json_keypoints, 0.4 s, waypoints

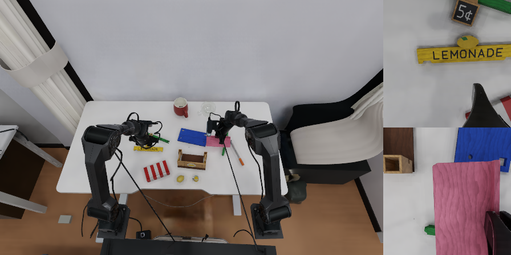R 422 -144 98, 11 22 -97, 99 -7 9, 4. L 364 230 109, 14 -1 -99, -7 -100 0, 29. Camera -135 -16 1090, 52 1 -85, 1 -100 -1
{"right": {"points": [409.7, -170.4, 214.4, 410.2, -143.6, 96.8, 434.5, -145.3, 99.1]}, "left": {"points": [346.8, 230.4, 227.7, 362.5, 205.2, 108.8, 365.7, 254.4, 109.1]}}

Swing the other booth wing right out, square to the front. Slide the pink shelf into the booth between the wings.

{"right": {"points": [420.3, -118.1, 194.4, 417.4, -86.5, 78.2, 437.3, -88.5, 78.9]}, "left": {"points": [347.9, 227.8, 227.8, 365.2, 200.9, 109.5, 368.4, 250.5, 109.1]}}
